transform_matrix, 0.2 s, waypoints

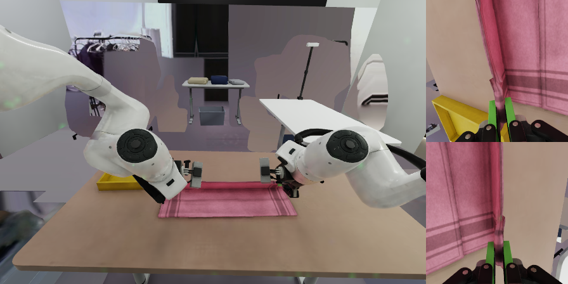R 471 -205 76, 63 1 -77, 77 1 63, 12. L 472 195 76, 63 0 -77, -77 0 -63, 12. Camera -45 64 498, 89 -2 -45, -2 -100 2
right matrix: -0.015 0.773 0.634 0.471 1.000 0.010 0.011 -0.205 0.002 0.634 -0.773 0.076; gripper: 0.012
left matrix: -0.002 -0.773 0.634 0.472 -1.000 0.001 -0.001 0.195 0.000 -0.634 -0.773 0.076; gripper: 0.012

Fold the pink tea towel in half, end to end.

right matrix: -0.013 0.725 0.688 0.455 1.000 0.011 0.006 -0.206 -0.003 0.688 -0.726 0.062; gripper: 0.004
left matrix: 0.006 -0.724 0.690 0.459 -1.000 -0.006 0.003 0.197 0.002 -0.690 -0.724 0.062; gripper: 0.004
